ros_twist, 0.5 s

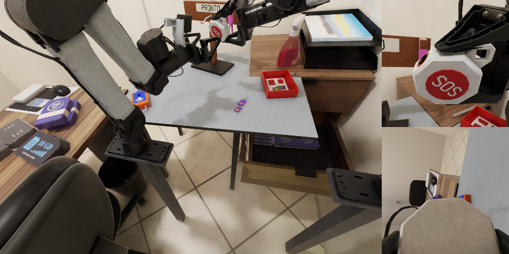R 366 109 233, 15 94 -31, 19 -34 -92, 78. L 322 149 220, 80 -58 15, -60 -80 9, 98. Camera -241 4 438, 62 29 -73, 28 -95 -14

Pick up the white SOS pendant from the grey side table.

right_twist: {linear: {x: 0.000, y: 0.000, z: 0.000}, angular: {x: 0.00, y: 0.00, z: 0.00}}
right_gripper: {position: 0.068}
left_twist: {linear: {x: 0.025, y: -0.022, z: 0.007}, angular: {x: 0.02, y: -0.01, z: 0.01}}
left_gripper: {position: 0.098}
